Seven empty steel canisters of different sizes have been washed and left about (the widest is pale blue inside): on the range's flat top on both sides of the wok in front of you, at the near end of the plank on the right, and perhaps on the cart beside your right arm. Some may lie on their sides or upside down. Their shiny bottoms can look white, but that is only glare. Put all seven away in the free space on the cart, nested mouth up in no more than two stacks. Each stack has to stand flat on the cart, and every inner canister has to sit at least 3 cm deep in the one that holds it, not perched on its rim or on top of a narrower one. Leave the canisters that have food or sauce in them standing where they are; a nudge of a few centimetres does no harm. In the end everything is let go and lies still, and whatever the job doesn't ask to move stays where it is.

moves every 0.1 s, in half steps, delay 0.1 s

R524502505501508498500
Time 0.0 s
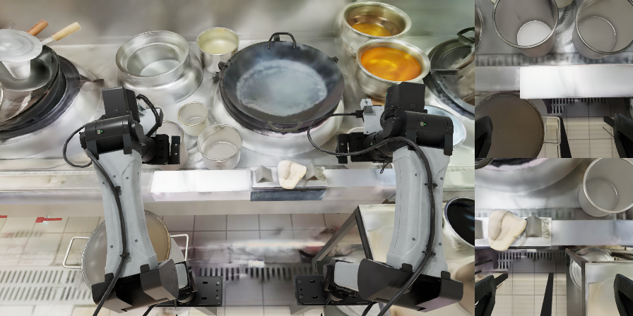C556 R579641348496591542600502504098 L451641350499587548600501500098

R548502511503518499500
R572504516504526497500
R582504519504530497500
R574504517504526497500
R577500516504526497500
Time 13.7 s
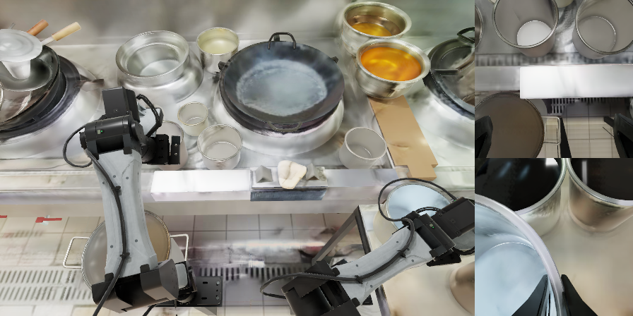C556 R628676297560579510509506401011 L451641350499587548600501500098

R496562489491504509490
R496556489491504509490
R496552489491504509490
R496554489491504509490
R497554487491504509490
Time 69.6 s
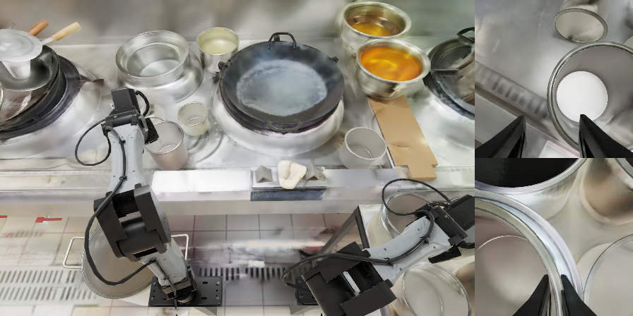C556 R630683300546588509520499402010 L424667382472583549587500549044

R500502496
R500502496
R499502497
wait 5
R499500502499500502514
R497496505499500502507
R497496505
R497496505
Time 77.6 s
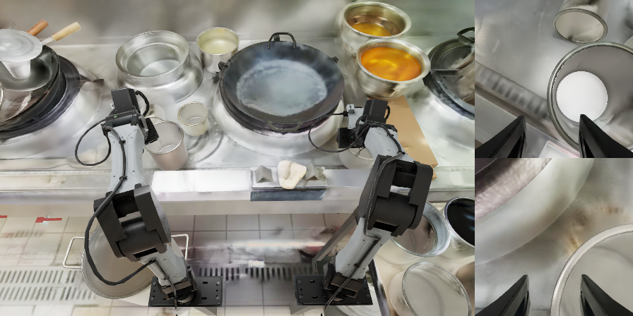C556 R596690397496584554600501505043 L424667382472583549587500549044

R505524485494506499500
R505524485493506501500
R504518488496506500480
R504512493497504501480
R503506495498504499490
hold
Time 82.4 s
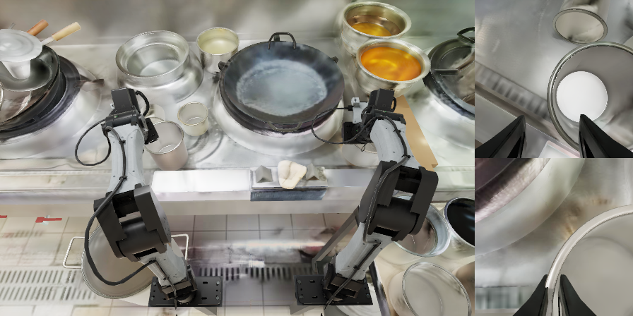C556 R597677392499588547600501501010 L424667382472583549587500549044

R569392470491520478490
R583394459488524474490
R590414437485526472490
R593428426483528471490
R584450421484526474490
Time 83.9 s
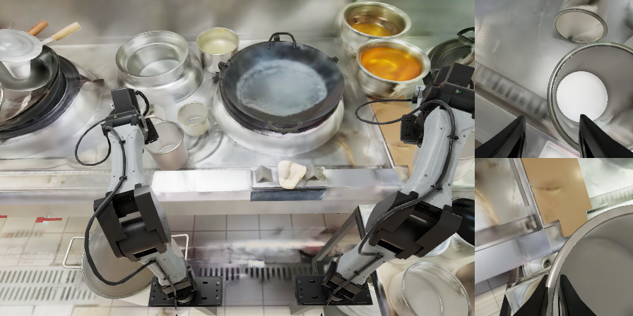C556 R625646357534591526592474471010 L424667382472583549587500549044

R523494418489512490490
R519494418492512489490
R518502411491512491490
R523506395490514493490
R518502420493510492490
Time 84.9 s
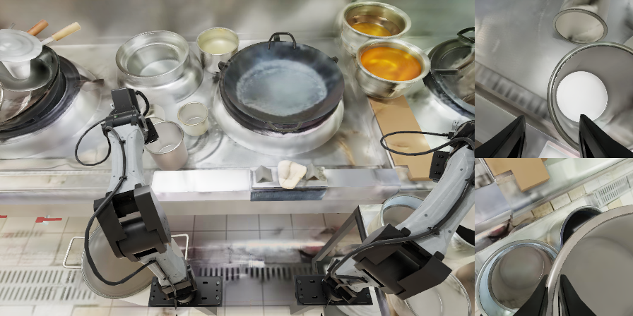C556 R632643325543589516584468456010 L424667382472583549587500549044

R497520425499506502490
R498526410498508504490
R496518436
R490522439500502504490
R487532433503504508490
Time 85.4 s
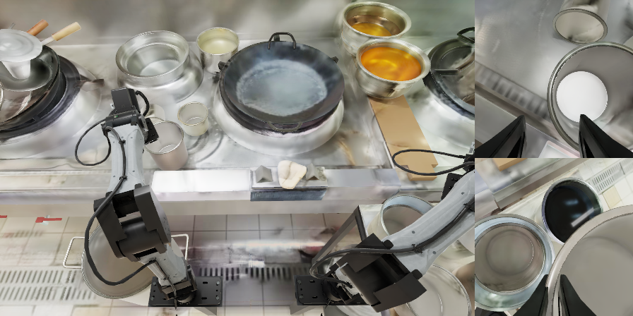C556 R633644311543589514581469450010 L424667382472583549587500549044

R485538419504508509490
R477544421505506512490
R470550431509504513490
R467554441512502517490
R462562456513500518490
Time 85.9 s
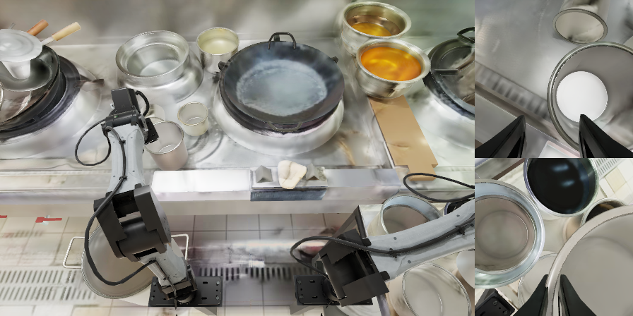C556 R630650293539591513576476440010 L424667382472583549587500549044

R458564472515498519490
R456560485515498519490
R462550490514498516490
R472538497512496513490
R474536503511496510490
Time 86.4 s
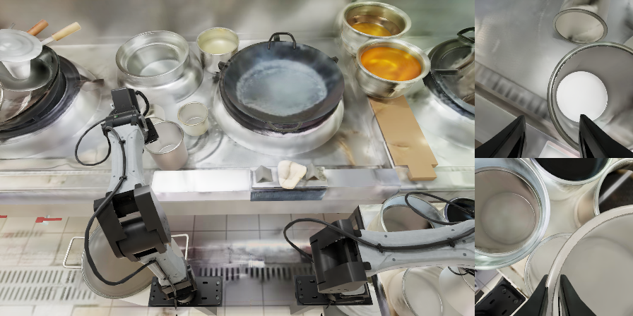C556 R625659286531593517575487436010 L424667382472583549587500549044

R473536504511496510490
R473536504510498512490
R476534504510500512490
R476534504510500512490
R474534503510500512490
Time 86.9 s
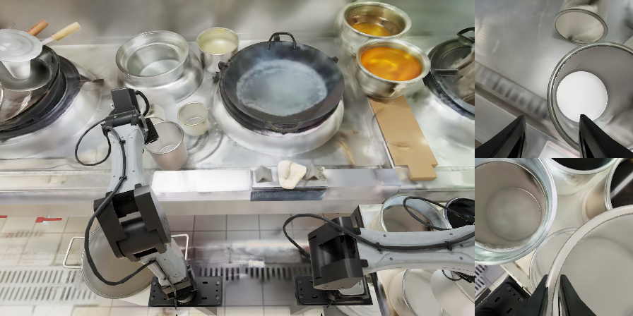C556 R623662286528594520576491435010 L424667382472583549587500549044

R473532504511500510490
R477528506509498509490
R480524508507498508490
R484520510506498505490
R485520508505498507490
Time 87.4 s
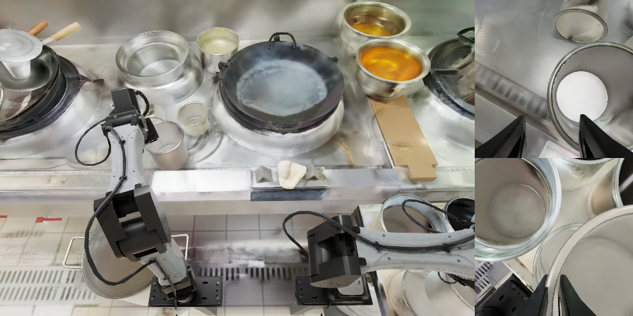C556 R621664285526594521575494434010 L424667382472583549587500549044

R485520508505498507490
R485520508506498505490
R487516507506498505490
R493508505
R498502504
hold
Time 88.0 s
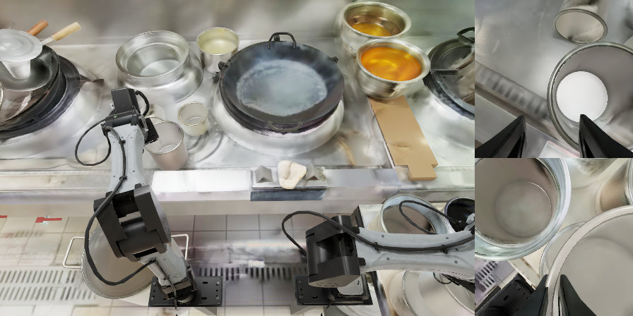C556 R619666286524594524576497435010 L424667382472583549587500549044

hold
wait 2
R498504499 L498506504
R498506499 L496510504
R497506501 L494516508
R499506502 L492522507
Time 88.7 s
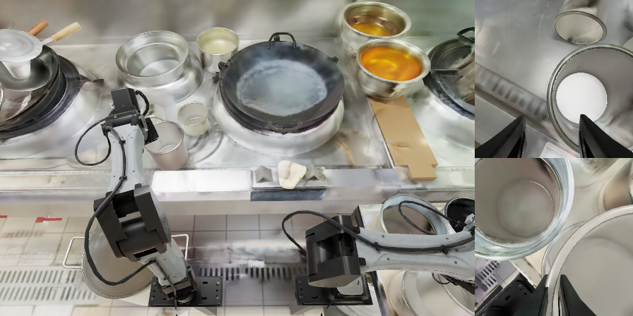C556 R619668286522594524576499435010 L424666383472582550587500549044

R501504503 L491530504
R502504501 L491538504495500497500
R504504502 L492544503492500498500
R505504503 L495548502490500497500
R506504501 L496552504490502497500
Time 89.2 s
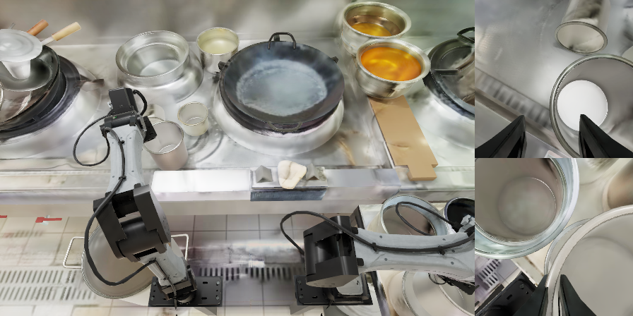C556 R618669287522594525576499435010 L422666384470580552586499550044

R508504502 L496556504488502496500
R507504504 L494556504488502496500
R505504503 L496556504490502497500
R506504501 L496556504490502497500
R506504501 L496556504490502497500
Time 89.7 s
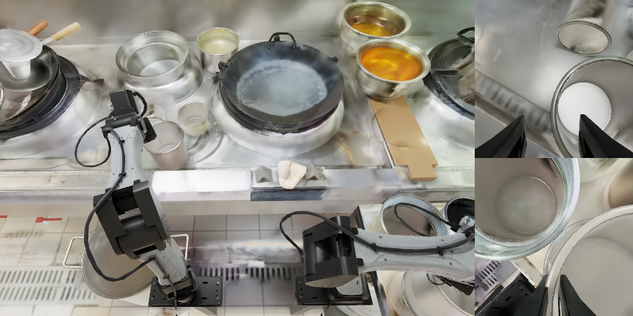C556 R618670287522594525576499435010 L421669386470580552586499551044

R506504501 L496556504488502496500
R505506503 L496556504488502496500
R505504503 L496554503490504497500
R508502502 L496552503490504497500
R508502502 L499554502490504497500
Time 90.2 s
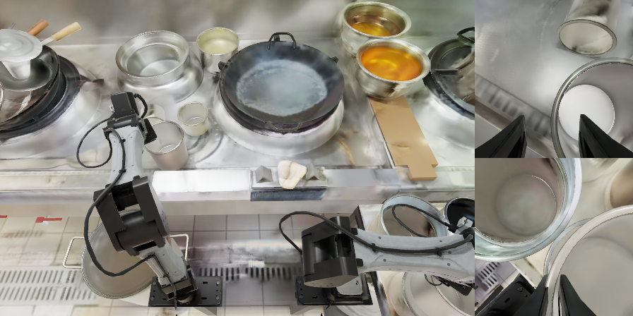C556 R618672287522594525576499435010 L419672387470580552586499551044

R510502503 L500556504490504497500
R509504504 L500558504488504496500
R509504504 L500558504488504496500
R508504506 L500558504491504496500
R506504505 L500556504491502496500
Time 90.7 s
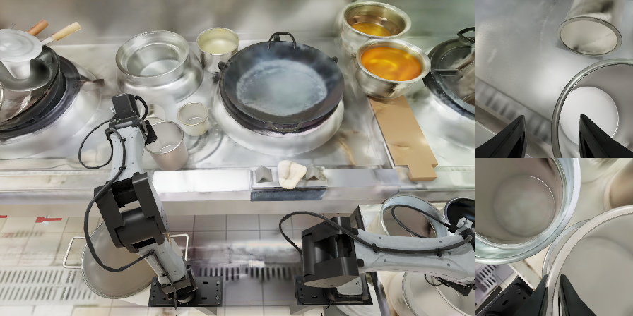C556 R618673287522594525576499435010 L419675389470580552586499551044

R507502504 L502554501488502496500
R508504506501502498490 L501556503488502496500
R510504507 L500554504490502497500
R509506509 L502554505490502497500
R509506509 L504556502490502497500
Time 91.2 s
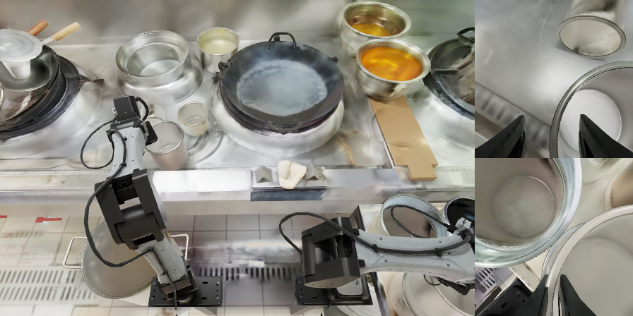C556 R619674287523594525576499435010 L418678391470580552586499551044

R508508506504502496490 L503552499490502497500
R505512503506504492490 L504548496490502497500
R504510502506502492490 L504544496490502497500
R501506498506502492490 L504542496490502497500
R502508496508500493490 L504540496490502497500
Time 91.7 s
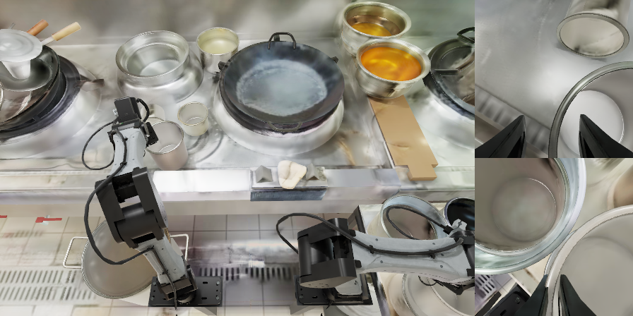C556 R618677288525593527575499434010 L418679391470580552586499551044

R502510496509500491490 L504540496490502497500
R503506499507498490490 L504534497490502497500
R502504501507496490490 L503522499495502497500
R502504501507496490490 L503508499
R503508499508496488490
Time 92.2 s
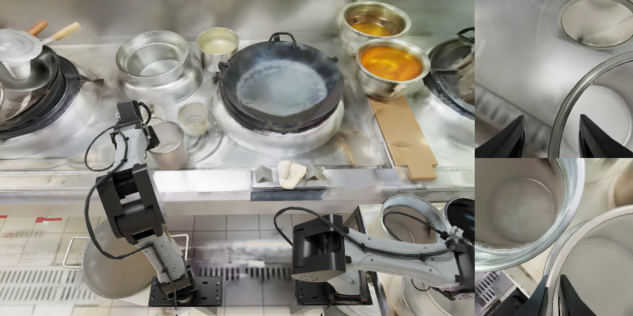C556 R617679286529591531574499433010 L418685390471583548586500551044

R503508499508496488490
R503508499507496490490
R504508502506494492490
R505510503506494492490
R505510503506496492490
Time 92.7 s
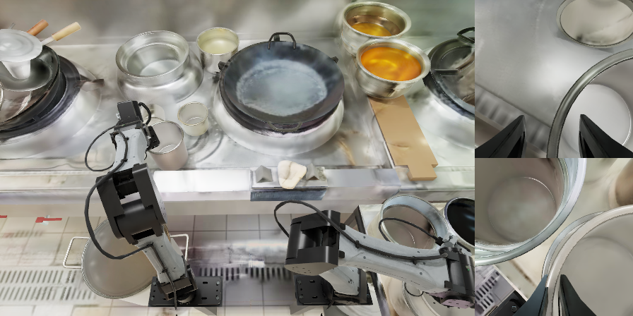C556 R616683285531589534574499433010 L419685390472583548587500550044

R505506503506496492490
R506506505505496494490
R508508506504496497490
R508512506
R509512504504498500490
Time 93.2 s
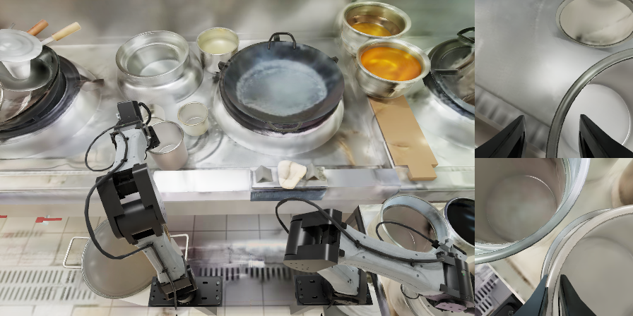C556 R616685285532588535575499434010 L419685390472583548587500550044

R506516505
R506512505
R509512504
R509512504504498500490
R507514504
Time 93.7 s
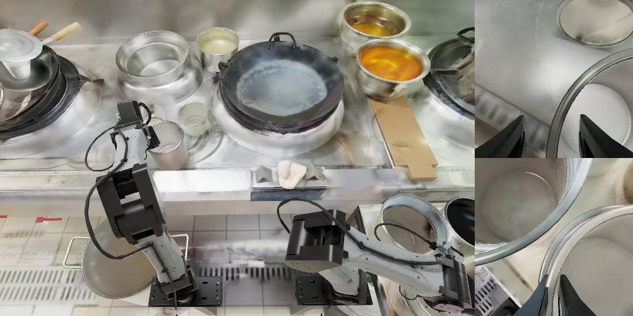C556 R616689285531588536575500434010 L419685390472583548587500550044

R506516505
R507516504504498500490
R507512504
R504518504503498504490
R504522502
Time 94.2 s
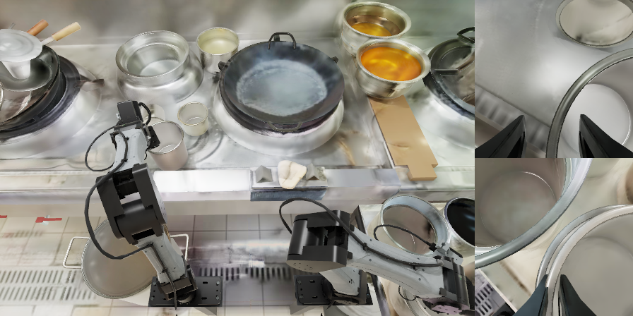C556 R617690285532587537575500434010 L419685390472583548587500550044

R502526501502498505490
R499526502503498508490
R501516503
R501512503
R501512503
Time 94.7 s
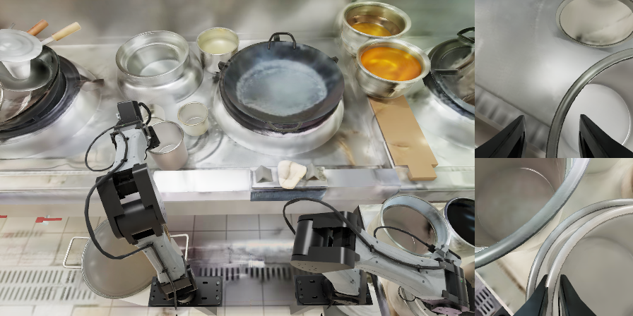C556 R617693285530588538575502434010 L419685390472583548587500550044

R501510503
R501512503
R501512503
R499510502
R496510500
R500500500500500500490 L500500500
hold
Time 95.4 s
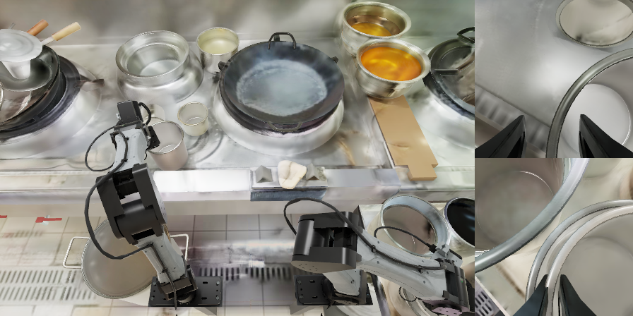C556 R618693285531587539575502434010 L419685390472583548587500550044

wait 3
R500498500500500500515 L500498500500500500460
R501498498500500500515 L500498500500500500460
R501496498500500500512 L499498502500500500480
R498496499 L497498501500498500491
R499480497 L497498501500498500491
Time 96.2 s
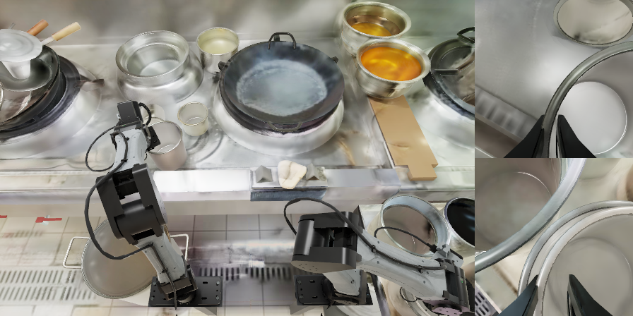C556 R619692285532587538576501435023 L419685390473583549587499549010

R498462495 L497498501500498500491
R500436491 L500476500
R505416489 L501456498502500501491
R517398493499496493500 L513422500505506498491
R521394504498492495500 L524390505511510496491
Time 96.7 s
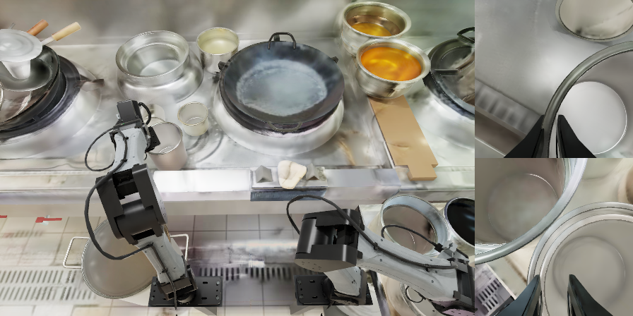C556 R617683284528588539576505435024 L420684388474586544587500550010

R529394528497482496500 L542366514521518495491
R532398552496474500500 L558346527533524492491
R523430538496482500500 L550368530533520492491
R513448540495488502500 L556390526530520493491
R503450548494488504500 L563412522524520492491
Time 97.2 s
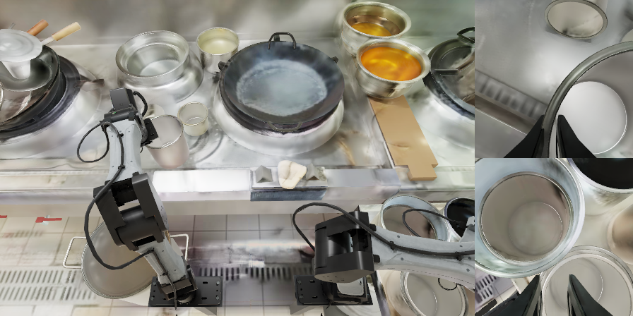C556 R623668292522588542586503450024 L424670386480585549589495545010

R504442563495484502500 L571418515520522492491
R504456540495494502500 L557420520523520494491
R495462542496496503500 L555414521527518496491
R486460551496494503500 L555414514527518496491
R482454567497490501500 L563416513524518496491
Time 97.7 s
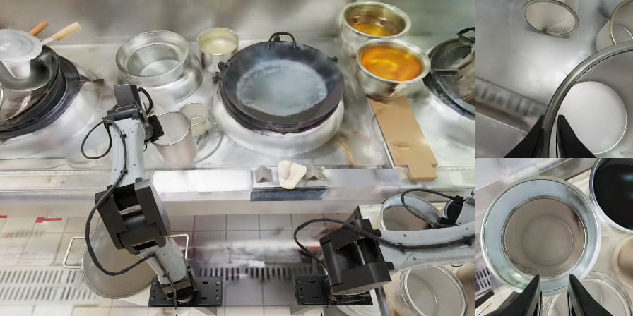C556 R622660305515589543593502464024 L432666386486585551592492538010

R488462546 L556426513522516496491
R482466545496500503520 L555432510521516495491
R475466550495498502520 L559434507520516496491
R468462564498494499509 L565432504520518496491
R477468542 L558436505518516496491
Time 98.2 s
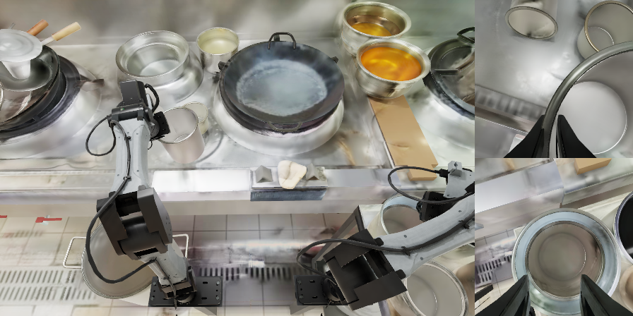C556 R617655319510589544597501477043 L440661386490583555594490531010

R475470541498502499500 L555442501518514496491
R470468547499500497500 L558446500516514495491
R461462561501496498500 L566446497515516496491
R477468542 L555452496515514496491
R473468540501504498500 L554454496513512496491
